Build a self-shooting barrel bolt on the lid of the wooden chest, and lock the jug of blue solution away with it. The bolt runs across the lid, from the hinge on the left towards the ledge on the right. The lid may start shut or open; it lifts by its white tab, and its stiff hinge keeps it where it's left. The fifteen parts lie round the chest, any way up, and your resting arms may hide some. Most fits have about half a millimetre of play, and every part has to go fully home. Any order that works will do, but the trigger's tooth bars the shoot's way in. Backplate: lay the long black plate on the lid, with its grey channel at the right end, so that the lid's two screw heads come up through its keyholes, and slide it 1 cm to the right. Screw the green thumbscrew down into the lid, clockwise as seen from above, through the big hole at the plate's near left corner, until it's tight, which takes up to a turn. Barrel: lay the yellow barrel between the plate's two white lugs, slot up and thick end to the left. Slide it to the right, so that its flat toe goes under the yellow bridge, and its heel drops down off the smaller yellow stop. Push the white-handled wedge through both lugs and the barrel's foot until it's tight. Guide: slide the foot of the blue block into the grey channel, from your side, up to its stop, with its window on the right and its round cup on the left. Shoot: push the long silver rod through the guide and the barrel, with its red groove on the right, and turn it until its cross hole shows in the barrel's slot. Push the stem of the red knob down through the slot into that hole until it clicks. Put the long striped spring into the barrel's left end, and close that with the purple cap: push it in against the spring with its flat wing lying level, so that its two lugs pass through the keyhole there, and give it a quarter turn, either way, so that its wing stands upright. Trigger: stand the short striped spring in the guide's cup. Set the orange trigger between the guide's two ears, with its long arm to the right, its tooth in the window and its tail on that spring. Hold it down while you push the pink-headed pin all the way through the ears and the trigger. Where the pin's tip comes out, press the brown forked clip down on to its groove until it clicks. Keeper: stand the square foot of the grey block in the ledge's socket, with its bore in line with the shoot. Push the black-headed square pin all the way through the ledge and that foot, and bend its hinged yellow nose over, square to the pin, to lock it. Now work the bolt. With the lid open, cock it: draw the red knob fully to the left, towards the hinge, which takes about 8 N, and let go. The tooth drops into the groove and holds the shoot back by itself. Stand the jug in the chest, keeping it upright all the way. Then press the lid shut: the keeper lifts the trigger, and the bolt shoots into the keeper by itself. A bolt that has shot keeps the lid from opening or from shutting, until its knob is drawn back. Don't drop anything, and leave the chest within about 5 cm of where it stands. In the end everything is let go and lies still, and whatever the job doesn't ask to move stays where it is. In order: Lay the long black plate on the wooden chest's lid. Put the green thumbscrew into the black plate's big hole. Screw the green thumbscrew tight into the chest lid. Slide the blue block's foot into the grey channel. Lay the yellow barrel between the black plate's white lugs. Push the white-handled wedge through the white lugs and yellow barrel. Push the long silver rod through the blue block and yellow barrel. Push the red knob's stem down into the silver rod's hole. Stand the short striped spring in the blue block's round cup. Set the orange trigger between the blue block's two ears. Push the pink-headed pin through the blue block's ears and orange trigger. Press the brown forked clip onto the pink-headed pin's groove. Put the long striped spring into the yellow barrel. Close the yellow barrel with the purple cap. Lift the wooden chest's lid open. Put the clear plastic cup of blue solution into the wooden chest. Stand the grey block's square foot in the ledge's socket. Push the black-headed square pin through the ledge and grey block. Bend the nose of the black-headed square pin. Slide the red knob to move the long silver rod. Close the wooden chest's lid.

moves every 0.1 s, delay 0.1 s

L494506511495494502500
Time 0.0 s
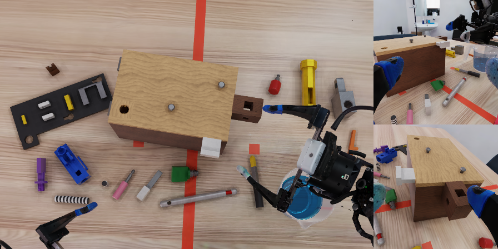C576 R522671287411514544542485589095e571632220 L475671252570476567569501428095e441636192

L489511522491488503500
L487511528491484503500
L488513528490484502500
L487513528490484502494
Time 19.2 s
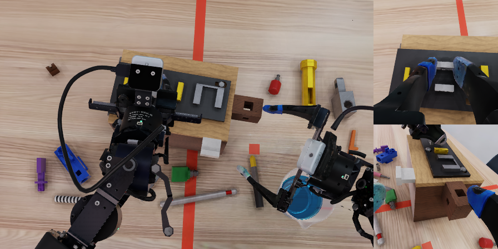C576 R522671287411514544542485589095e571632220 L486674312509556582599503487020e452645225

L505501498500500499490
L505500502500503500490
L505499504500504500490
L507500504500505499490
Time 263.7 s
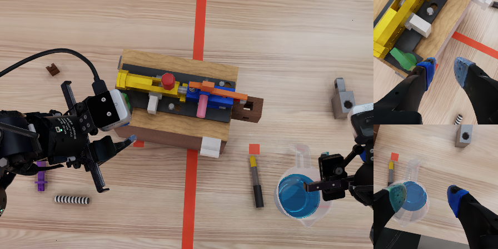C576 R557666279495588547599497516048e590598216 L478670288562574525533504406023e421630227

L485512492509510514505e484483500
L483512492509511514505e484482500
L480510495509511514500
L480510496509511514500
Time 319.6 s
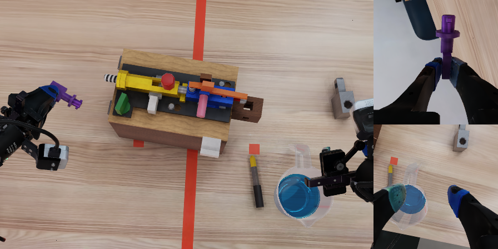C576 R557664280495587549599496516049e577625204 L446678310548537579467592477008e415622229

L507495507510491487493
L507494507510491487493
L507494506510491488493e519522494
L508493506510491488493e521523493
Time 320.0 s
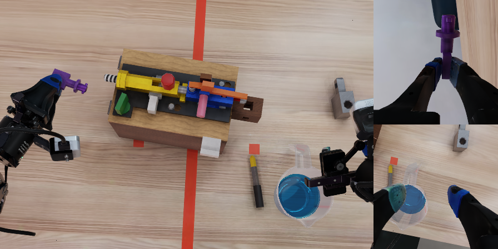C576 R557664280495587549599496516049e577625204 L447673315542515589485598490008e420628229

L509494505510491487493
L511500501505495491493
L511502499502498495493
L509501498502499497493
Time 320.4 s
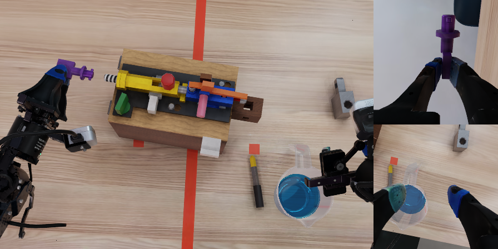C576 R557664280495587549599496516049e577625204 L451670316537501593498600500008e426634227

L508501498e512510492
L507502498500499498493e513510491
L504503497
L506505496
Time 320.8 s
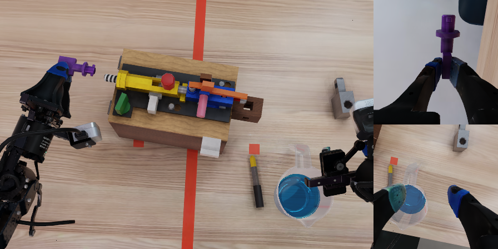C576 R557664280495587549599496516049e577625204 L452670317534499594500600501008e428636226

L503503497
L502503497
L502503498
L502503498
L502502498
L501502499
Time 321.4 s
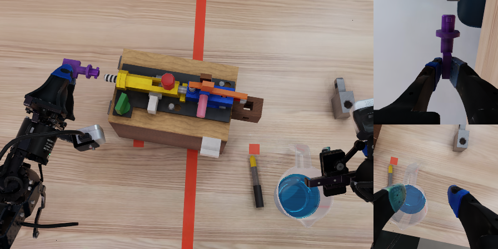C576 R557664280495587549599496516049e577625204 L453670316535499594501600500008e429637226

hold
hold
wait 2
L503500499
L506500499
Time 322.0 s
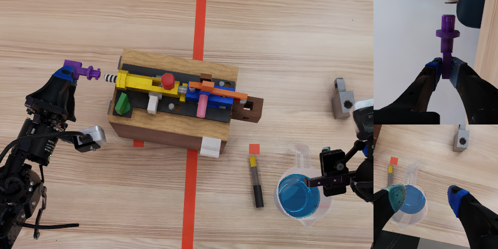C576 R557664280495587549599496516049e577625204 L453670316535499594501600500008e429637225

L508501498
L506501498
L507502497e508506493
L507502497e510507492
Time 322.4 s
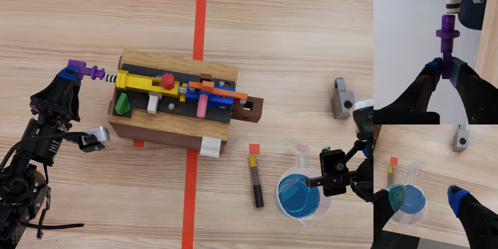C576 R557664280495587549599496516049e577625204 L455670316535499594500600501008e430638225

L507501497
L508502497
L508501497
L508501497499500500493
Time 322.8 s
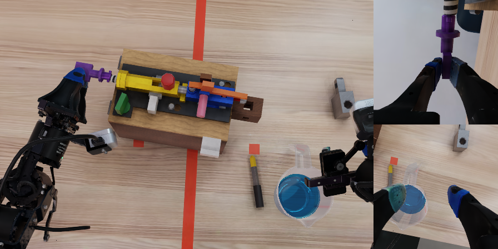C576 R557664280495587549599496516049e577625204 L458670315535499594501600501008e433639223

L506501498
L503502498e505503496
L501502498e505503496
hold
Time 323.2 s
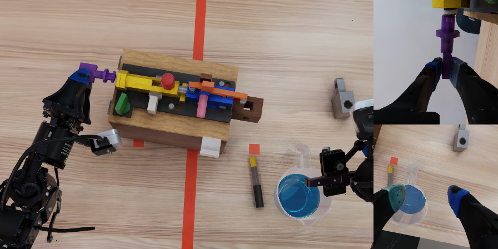C576 R557664280495587549599496516049e577625204 L459670315534499594501600501008e434640222

L501502499
hold
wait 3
L501500499
L502500497499501501493
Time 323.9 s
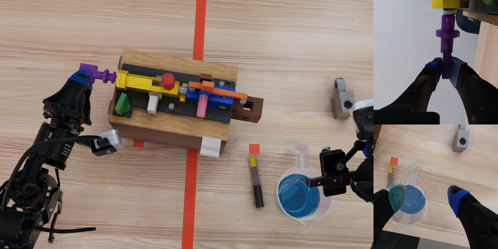C576 R557664280495587549599496516049e577625204 L459671314534500594501600500008e434640222

L503500497
L503499498
L501499501e507503498
L501499503e508504499
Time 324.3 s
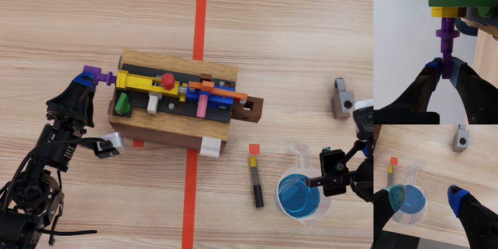C576 R557664280495587549599496516049e577625204 L461670314536501593499600499008e434640221

L500499501
L501498499
L501500498
L500502498
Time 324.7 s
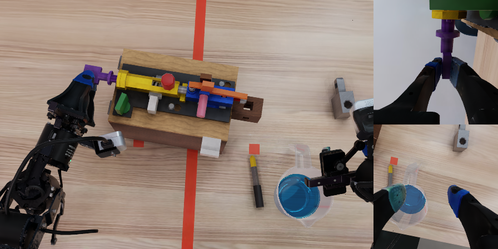C576 R557664280495587549599496516049e577625204 L461670314535501594500600499008e436641220

L501503498
L502502498e508503497
L502500498e508503496
L503498498
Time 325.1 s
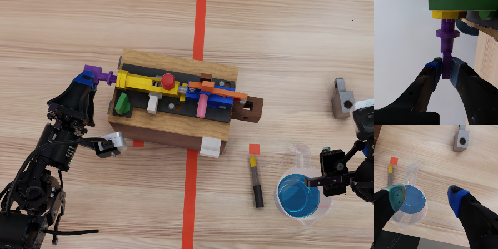C576 R557664280495587549599496516049e577625204 L461670314535500594500600500008e437642219

L505500498
L507500499
L509500499
L510500499
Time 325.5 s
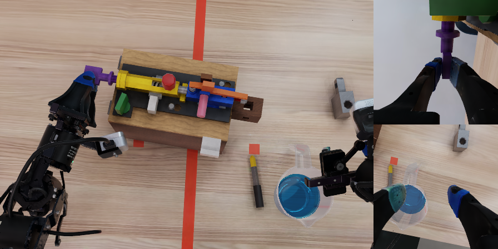C576 R557664280495587549599496516049e577625204 L462670313534501594500600499008e438642219

L510500498
L512500497
L511500497e507503497
L509500498e507502498
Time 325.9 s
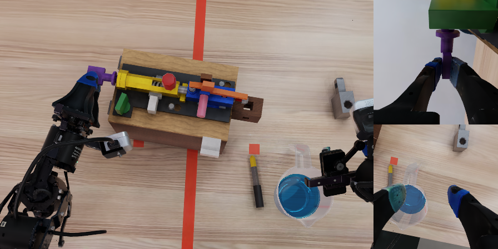C576 R557664280495587549599496516049e577625204 L463670313533501594500600499008e439643218

L507500498
L506500498
L506500498
L506500498
L505500498
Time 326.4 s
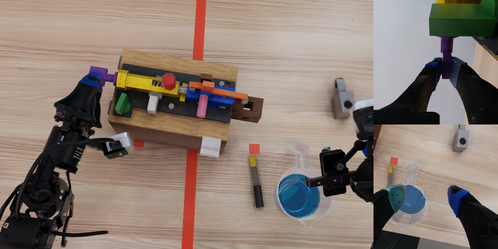C576 R557664280495587549599496516049e577625204 L464670313533501594500600499008e440643218

L504500499
L503500499
L503500499
L503500499
L503500499
L501501500493500501493
L500501501486499502493
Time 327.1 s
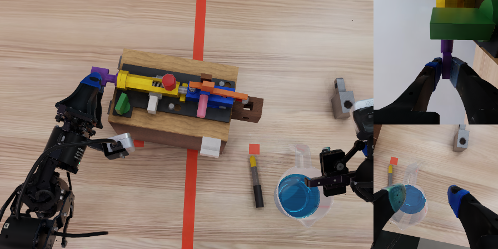C576 R557664280495587549599496516049e577625204 L464671313533504594500600495008e440643217

L500500500484500502493
L500500500484500502493
L500499500484501503493
L500498501484501502493
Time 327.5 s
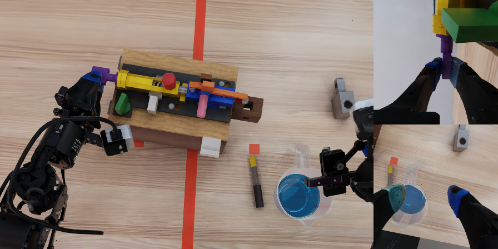C576 R557664280495587549599496516049e577625204 L464671313532528590495596472008e437641216

L500498501484500502493
L500499501484500502493
L501499501483500502493
L501499501483500502493
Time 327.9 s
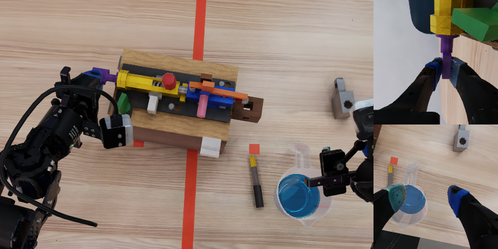C576 R557664280495587549599496516049e577625204 L464672313530551581490586450008e434640219

L501499501483500501493
L501500501483500501493
L500500501483500501493
L500499501483500502493
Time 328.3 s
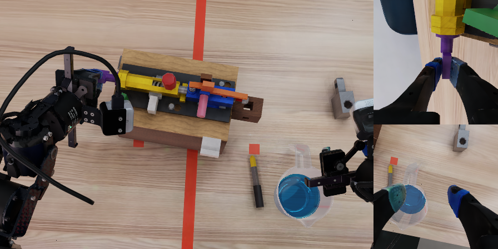C576 R557664280495587549599496516049e577625204 L464672313527569567489571431008e431637228

L499499500485499505514
L497497502489496507500e484473532
L494496503490493511500
L494495504490492512492
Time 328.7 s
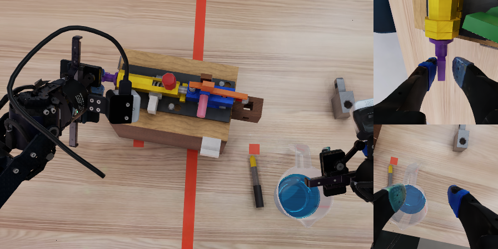C576 R557664280495587549599496516049e577625204 L464674311517583553487555417021e424627240

L496493505490492513491
L498493505490492513494
L498494505490493513500
L498494504490493513500
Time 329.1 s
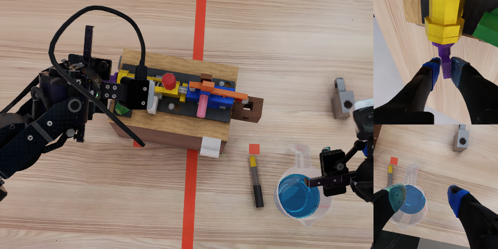C576 R557664280495587549599496516049e577625204 L463674311495591541487540409012e428622252

L498494503489493514500
L499495503489494514500
L499495502489495514500
L499495501488495514500
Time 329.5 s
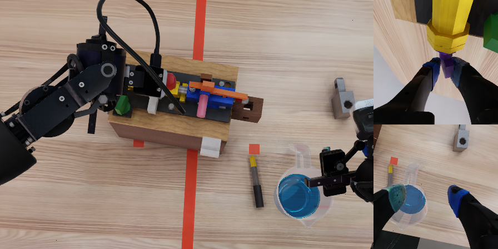C576 R557664280495587549599496516049e577625204 L462673311474593525489522403012e436618261

L499494502493497508494
L500494503498498502494
L499496501
L499497500e500494503
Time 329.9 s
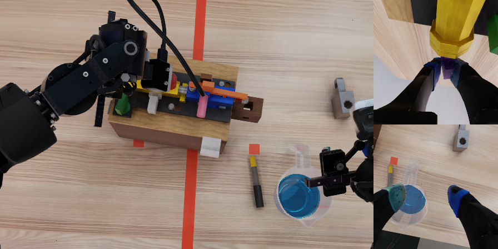C576 R557664280495587549599496516049e577625204 L462673311467593518490515402010e441615265

L499498500e500494503
L499497500
L499498500
hold
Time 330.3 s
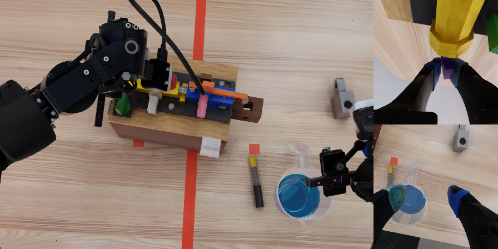C576 R557664280495587549599496516049e577625204 L462673311467593517490515402010e441614266

hold
hold
L499499501
hold
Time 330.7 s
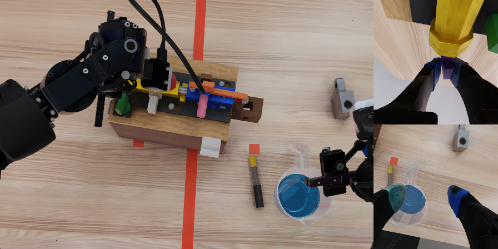C576 R557664280495587549599496516049e577625204 L462673310467593517491514401009e441614266

hold
hold
L500499501501500501512
L499499501501500501512
L499500500500501501508
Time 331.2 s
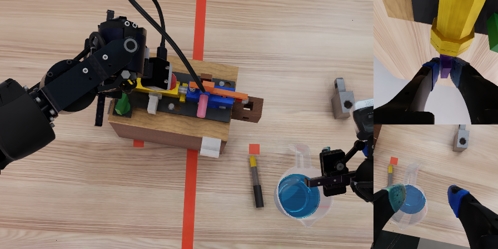C576 R557664280495587549599496516049e577625204 L462673311467593517491515402019e441614266

L498500500
L498500500
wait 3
L500496501503500500500
L500491503507500500500
L500489503508500499508
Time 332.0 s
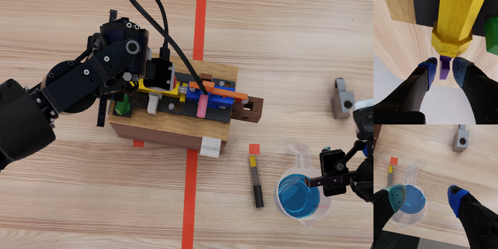C576 R557664280495587549599496516049e577625204 L464671311468592521490519402020e440613266

L498489503507499499508
L499489503507499499508
L500488504508499499505
L500493505505499499500
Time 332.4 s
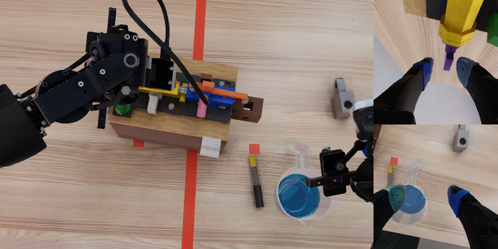C576 R557664280495587549599496516049e577625204 L464668312469591529490527404030e438613265

L499497505
L499498505
L499498506
L501498506
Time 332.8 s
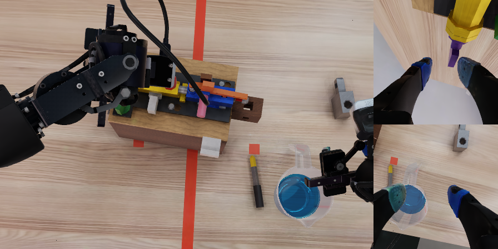C576 R557664280495587549599496516049e577625204 L464667313469590531491529405031e437613265

L501498506
L501498504
L501498503
L500498503
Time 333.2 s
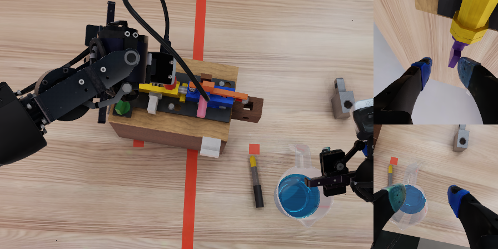C576 R557664280495587549599496516049e577625204 L464667314469590531491529405032e438613265

L500498503
L501498503
L500498502
L500498502
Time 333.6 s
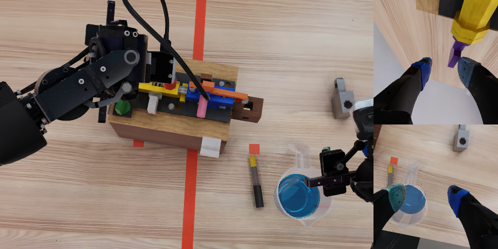C576 R557664280495587549599496516049e577625204 L464667314469590531491530405032e438613265

L500498501
hold
hold
hold
hold
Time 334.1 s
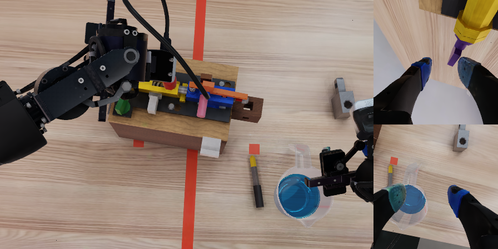C576 R557664280495587549599496516049e576625204 L464667314469590531491530405032e438612265

hold
R494506512506495500500 L496493495
R489513525512490500500 L492485490500498499500
R490512518508493501500 L492488492
R486508514507492502500 L487497492501494494500
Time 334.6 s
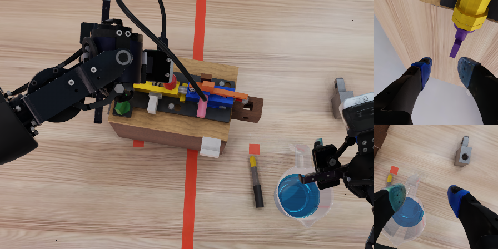C576 R555668286491582556597494524049e575627205 L462662313470590532492531405032e434611264

R481505518511487501500 L483503488501491490500
R478507515511486501487 L476505486501487488500
R477507512511486501487 L474507484501486488500
R476511509511485502481 L474506484502485489500
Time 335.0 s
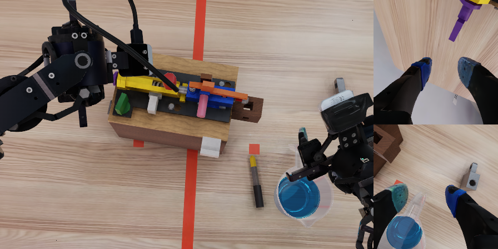C576 R547670293478572566590489542038e574629206 L455661310480592534513537408032e426610258

R476515508510485503487 L475506483502485489500
R476518502508484504482 L476506481501485489506
R476518499507484505487 L475505480501484489506
R475515492505484505487 L476505480501484489506
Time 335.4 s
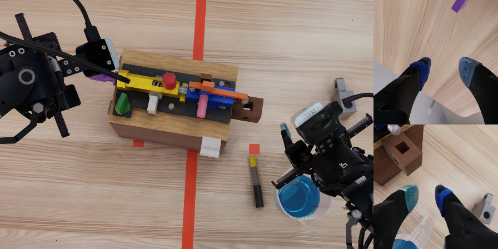C576 R537676294459561568579485560014e572630208 L447661306488593536538537416037e416608249

R474510488505483506492 L476505480501485489500
R472505484504483507491 L476504480501485489505
R474504481503483506495 L475504480501484490500
R471503481503483508500 L476504480501484490505
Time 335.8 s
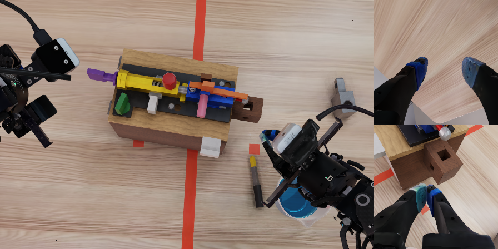C576 R526678288438552559563487577000e572631209 L439660301496592539561533428043e410604238

R471505482503484509500 L476504479501484490500
R470510487502485508500e497504517 L476504479501484490505
R470512491501488507500e494506521 L478504480500486491500
R480508497502492505500 L485505484499491495500
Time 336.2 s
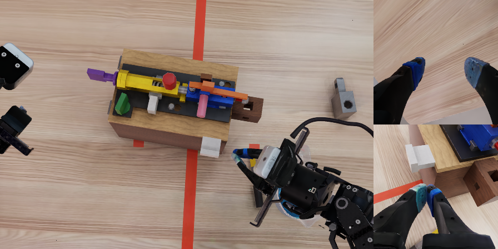C576 R514682281421543545546491588000e571632213 L431660296502590543579525444048e406598229

R483505505502497503500 L487504486500491495500
R484506507 L489504485500490493500
R482505507501499502500 L486505484499490495500
R486504506e496502514 L489506486498493497500
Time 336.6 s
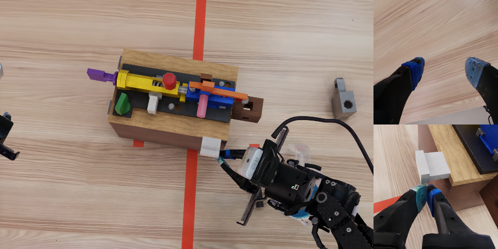C576 R509685283419540543543491590000e568634217 L426659293503588547587520455048e404593224

R492501504e501498512 L492504488498494496500
R497498502 L493503489499494496500
R502499503 L492503490499494497500
R502500502 L493504489499494497500
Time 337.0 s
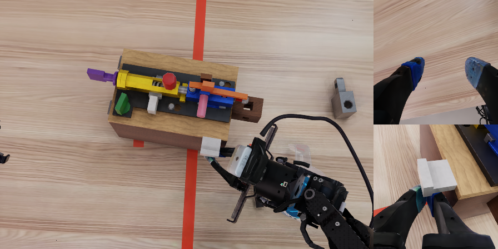C576 R506685284418539543543491590000e567635220 L423659291504587548591517462048e404590221

L493504490500494496500
L493504489499494497500
L495504491498496498500
Re503497504 L498504493
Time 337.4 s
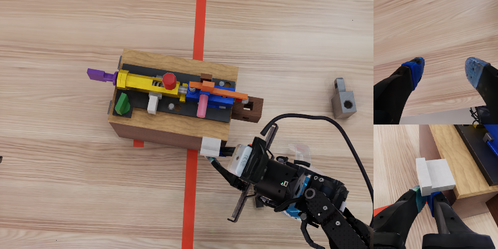C576 R506685284418539543543491590000e567634220 L421659290504586551594514468048e404587219

Re503497504 L500505495
L500505495
L500505494
L500505494
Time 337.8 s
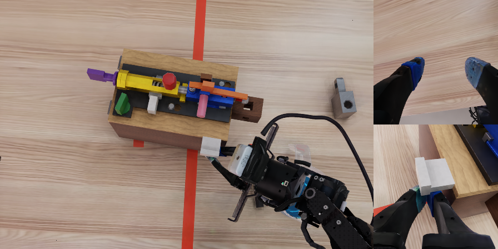C576 R506685284419539543543491590000e568634221 L421659289504586550594513469048e404587219

L500503496
L500501498
hold
hold
